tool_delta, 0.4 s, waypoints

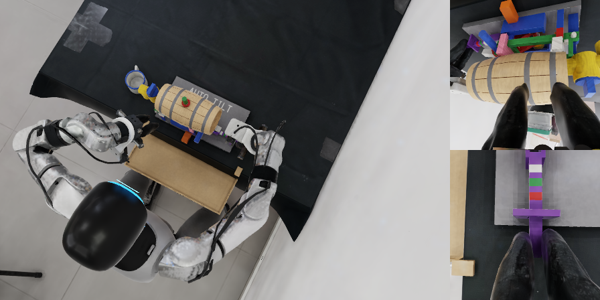R 46 1187 248, -43 88 21, 43 0 90, 10. L -189 1059 269, 54 75 39, -71 15 69, 21. Camera 1220, 0 98 19, 100 0 0

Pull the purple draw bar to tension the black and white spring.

R490501492500502502490 L500500500500501500501
